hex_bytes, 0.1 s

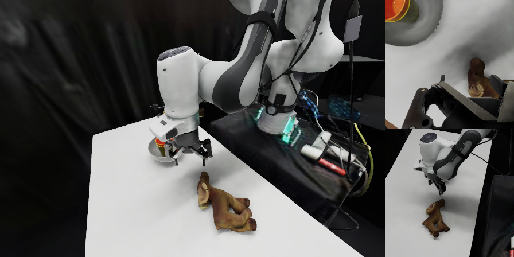R -26 353 295, 4 100 0, 100 -4 -7, 88. Camera 456, -3 57 82, 100 5 0

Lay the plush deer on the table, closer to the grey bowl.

7A284181D8067FC76A000
